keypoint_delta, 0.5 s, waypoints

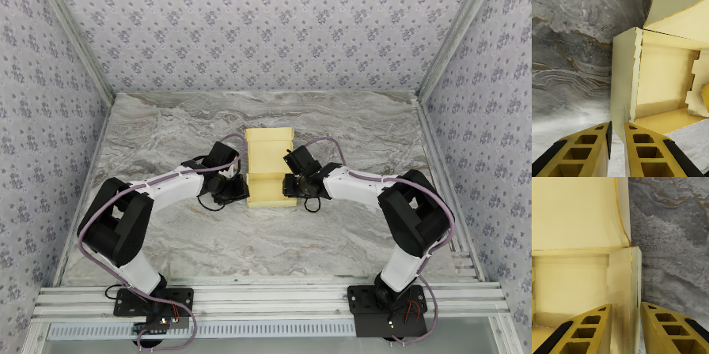R 84 903 506, -22 88 42, 97 22 6, 23. L -70 894 476, 42 88 23, 89 -45 9, 9. Camera 942, 0 86 52, 100 0 0

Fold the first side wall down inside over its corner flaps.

R490502501549516500536499499 L472516511576429477604435481
